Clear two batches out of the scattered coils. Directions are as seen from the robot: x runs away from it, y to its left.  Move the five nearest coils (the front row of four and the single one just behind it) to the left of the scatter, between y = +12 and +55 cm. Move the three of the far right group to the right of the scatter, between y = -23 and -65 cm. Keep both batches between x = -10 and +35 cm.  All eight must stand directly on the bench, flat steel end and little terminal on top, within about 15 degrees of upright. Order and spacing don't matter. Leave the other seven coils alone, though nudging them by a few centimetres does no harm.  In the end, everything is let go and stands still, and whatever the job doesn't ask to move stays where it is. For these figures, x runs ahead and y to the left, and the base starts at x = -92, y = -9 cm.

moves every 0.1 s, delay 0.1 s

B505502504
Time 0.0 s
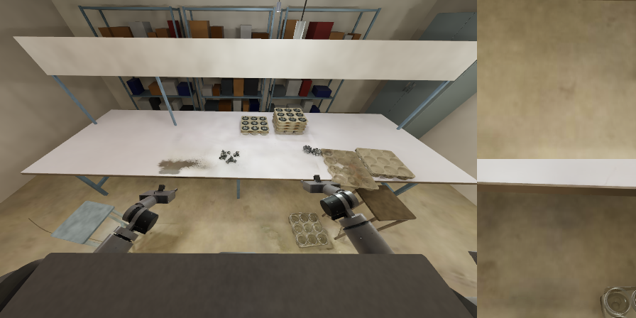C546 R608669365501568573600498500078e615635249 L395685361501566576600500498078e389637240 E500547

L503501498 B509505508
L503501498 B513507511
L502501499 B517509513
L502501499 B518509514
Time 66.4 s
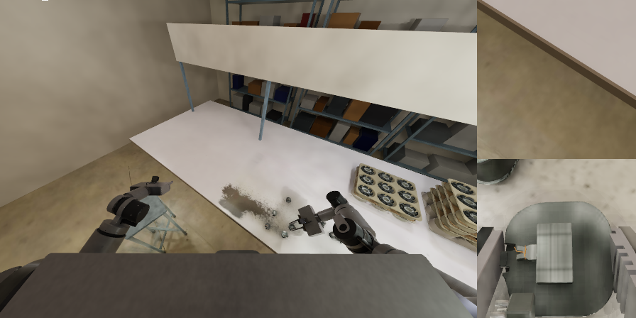C547 R579722313432573493491501600032e606634270 L393669358501566575600499499078e384641242 E500547

R500503501
hold
R501500500500499500524
R501500500500499499524
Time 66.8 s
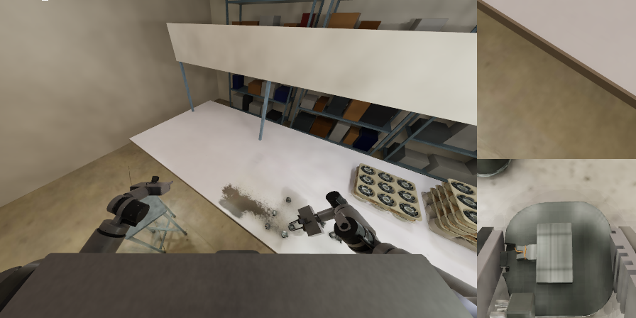C547 R579723313432573493491501600035e607633271 L393669358501566575600499499078e384641242 E500547

R500500500500500499517
R500501500
hold
hold
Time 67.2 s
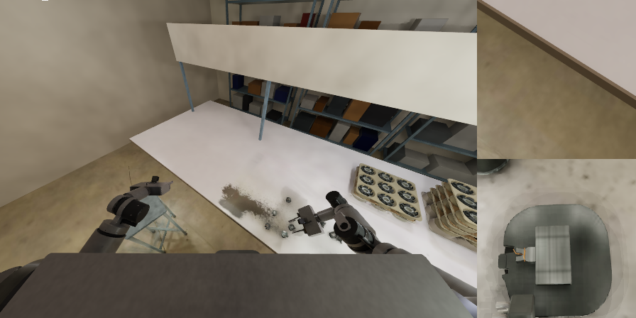C547 R580723313432573493491501600056e607633271 L393669358501566575600499499078e384641242 E500547

R507492501
R513485501
R518479501
R521476501
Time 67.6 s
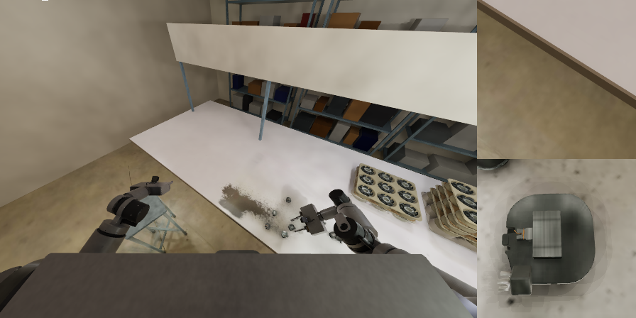C547 R583719314432573493491501600056e607634270 L393669358501566575600499499078e384641242 E500547

R518480501502493497500
R515485501505487493500
R507492500503491495500
R501499500500498498500
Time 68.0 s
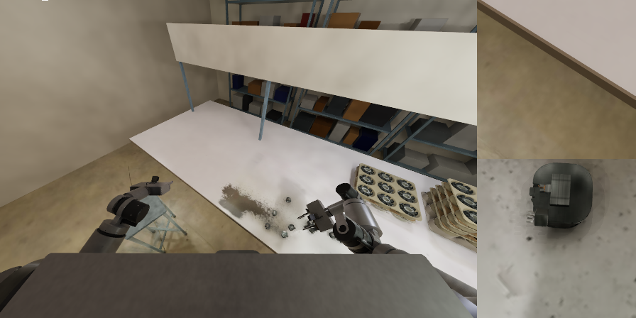C547 R591711315437577490481498598056e607633270 L393669358501566575600499499078e384641242 E500547

hold
hold
hold
R504501500501498499500e502500500
R518503498504494496500e506500499
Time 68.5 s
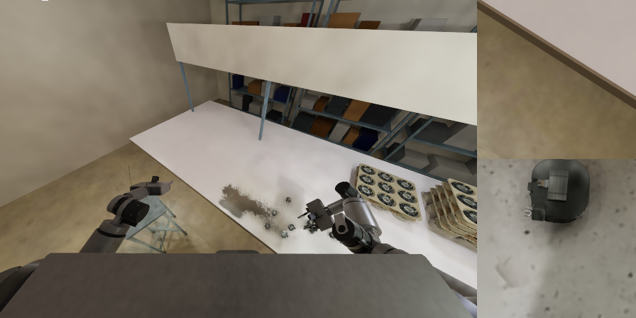C547 R591711315438578489479498598056e607633271 L393669358501566575600499499078e384641242 E500547

R535505496507490492500e511501497
R550506495509486489500e517500495
R560505493509482487500e521499495
R567503491509479486500e523498494
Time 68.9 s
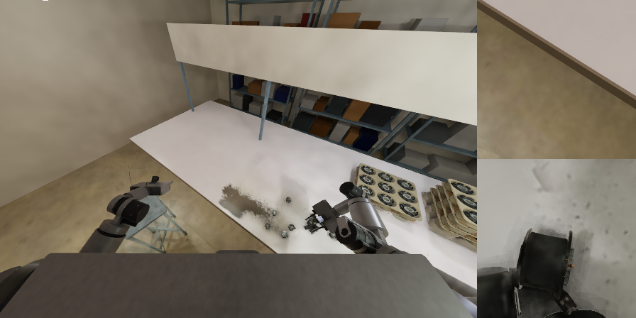C547 R607713313450586487461491592056e611633269 L393669358501566575600499499078e384641242 E500547

R570500490508477485500e523498493
R568497490506477485500e522498493
R561494491504478487500e521497493
R552493491502481489500e518497494
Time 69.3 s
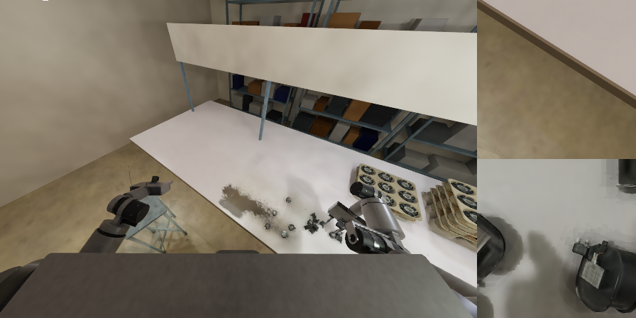C547 R635712309474595485431493572056e620632266 L393669358501566575600499499078e384641242 E500547

R540494493501485491500e513498495
R524496496501491495500e507499496
R509498498500497498500e503500498
R502500500
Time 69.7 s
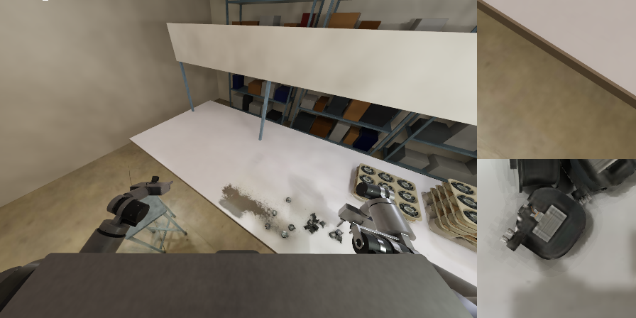C547 R649710306487598483418499557056e625632265 L393669358501566575600499499078e384641242 E500547

hold
hold
hold
R500505500500502500500
R501511499
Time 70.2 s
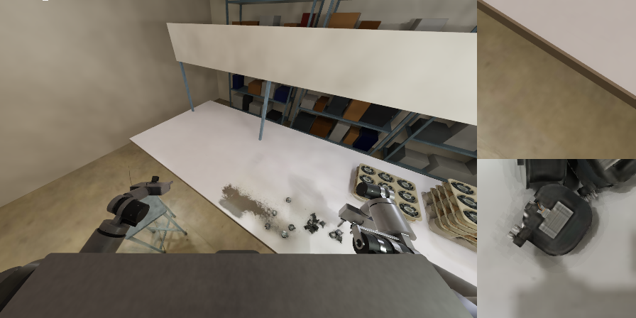C547 R649710306488598483418500557056e625631265 L393669358501566575600499499078e384641242 E500547

R501513499500502500500
R501512500500503500500
R501512500500503500500
R501512500501503500500
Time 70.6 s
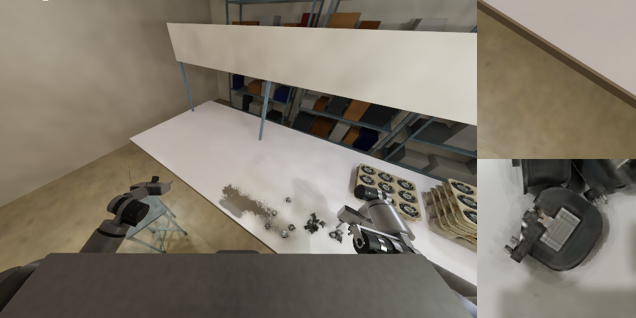C547 R649715306487598483420500560056e626631265 L393669358501566575600499499078e384641242 E500547

R501512500501503500500
R501512499500503500500
R500512499
R499512499
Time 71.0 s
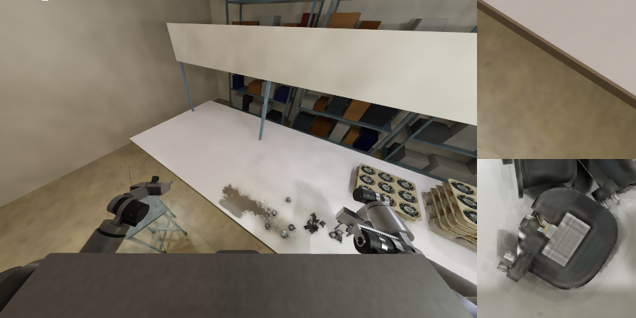C547 R650721306487598484423500563056e626631266 L393669358501566575600499499078e384641242 E500547

R499509499
R499507499
R500505499
R500503500
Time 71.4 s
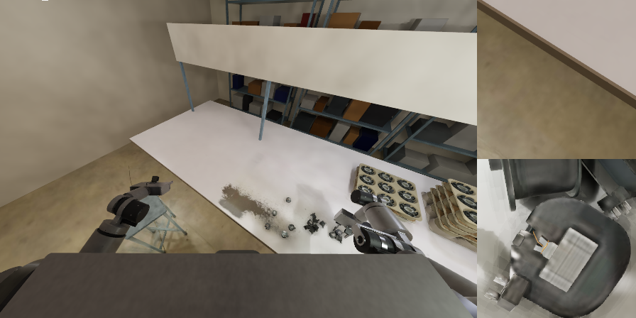C547 R649724305487598484423500564056e626630266 L393669358501566575600499499078e384641242 E500547

R500502500
R500502500
R500501500500500500460
R500500500500500500460
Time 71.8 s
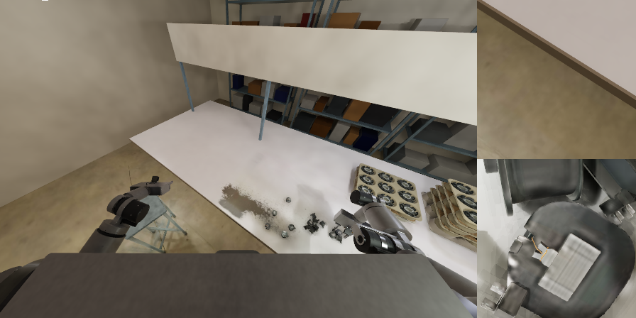C547 R649725305487598484423500564046e627630266 L393669358501566575600499499078e384641242 E500547

R500500500500500500463
R500501500500500500466
R500501500500500500466
R500500500500500500466
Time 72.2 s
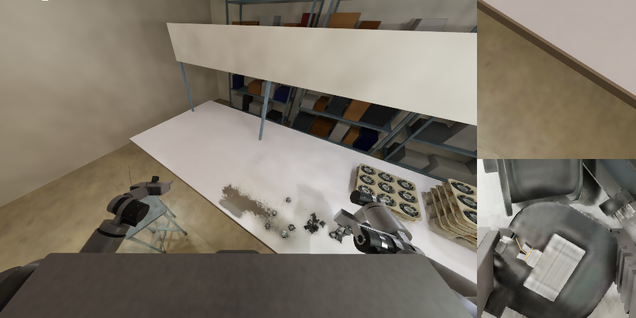C547 R649725305487598484423500564034e627630266 L393669358501566575600499499078e384641242 E500547

R500490500
R500480500
R500472499
R500468499
R499481500
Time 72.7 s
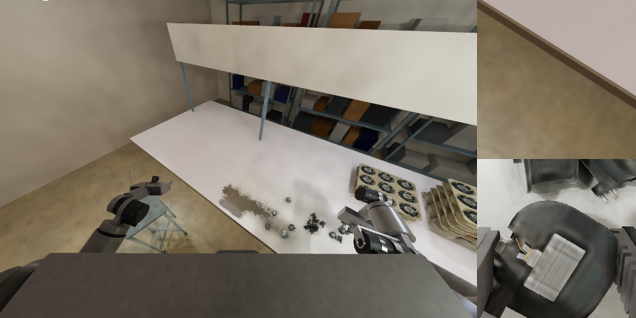C547 R650717306487598485423500564034e626631264 L393669358501566575600499499078e384641242 E500547

R499496499
hold
hold
hold
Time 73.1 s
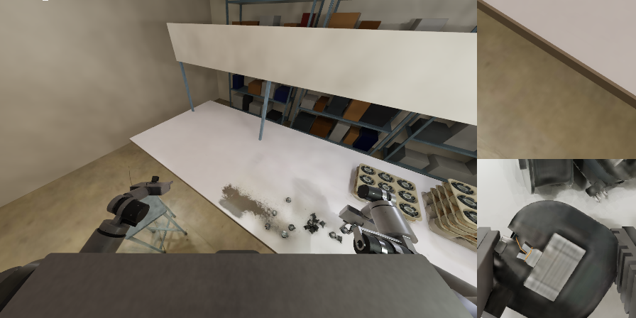C547 R650712305487598485423500564034e627632263 L393669358501566575600499499078e384641242 E500547

R512504493499506500490e507499498
R542511474498522499490e524495492
R573516454498540498490e543489483
R585515442499551498490e553482477
R577510443501552500490e552478474
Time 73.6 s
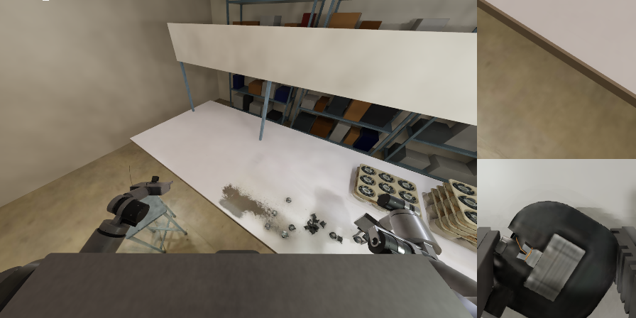C547 R670718292482598488456503590034e637629258 L393669358501566575600499499078e384641242 E500547

R559504455503544500490e543478476
R536499474503528500490e526485483
R514499490502510500490e510494494
R503500499
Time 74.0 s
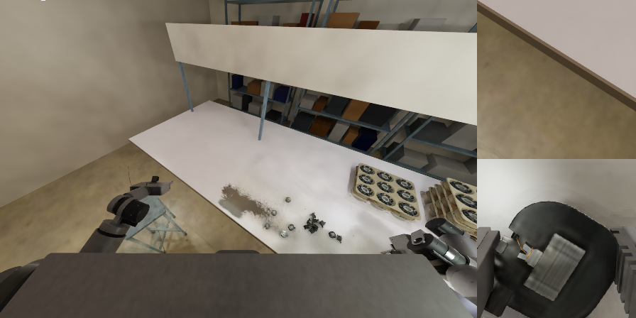C547 R691719275479598501508500600034e652622250 L394669358502566575600499499078e384641242 E500547

hold
hold
hold
R500505500
R500511500
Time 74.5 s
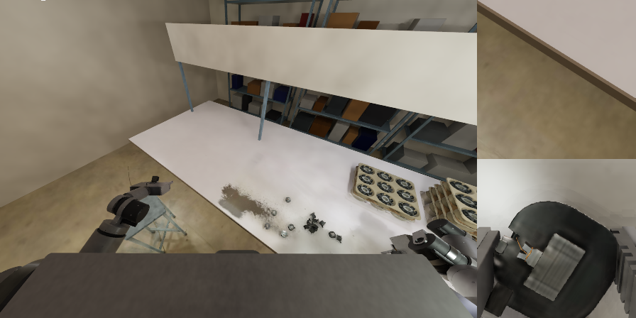C547 R691720275479598502508500600034e653621250 L393669358501566575600499499078e384641242 E500547

R500510501
R501506501
R501504501
R501503501
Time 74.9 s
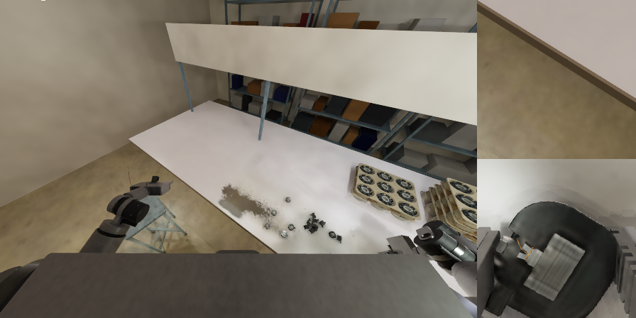C547 R690724276479598502509499600034e655619252 L393669358501566575600499499078e384641242 E500547

R500502501
R501501501
R500501501500500500522e505494503
R500500501500500500522
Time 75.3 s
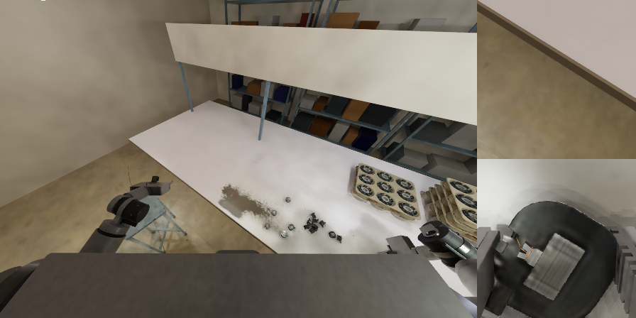C547 R690725276479598502509499600037e657617253 L393669358501566575600499499078e384641242 E500547

R500500501500500500517
hold
hold
hold
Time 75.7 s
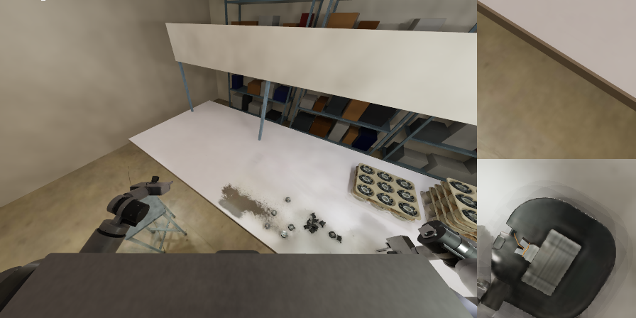C547 R691725276479598502508499600056e657616253 L393669358501566575600499499078e384641242 E500547

R502491500
R504481500
R504474498
R505469498
